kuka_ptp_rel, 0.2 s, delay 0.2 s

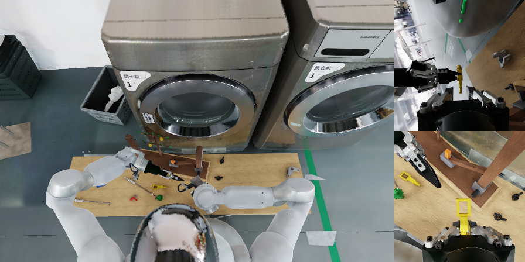R joints -4 53 -57 127 124 -33 86, 340 -32 322, 36 10 -93, 51 -86 10, 14. L joints -14 -47 92 -70 80 -28 -68, 376 50 344, -31 -91 -25, 35 14 -93, 24. Camera 41 -41 1491, 47 1 -88, -3 -100 -2

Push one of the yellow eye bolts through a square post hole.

R: PTP_REL {A1 5.48, A2 1.27, A3 -4.93, A4 -0.31, A5 1.16, A6 2.82, A7 -2.01}
R: GRIP(0.0)
L: GRIP(23.3)
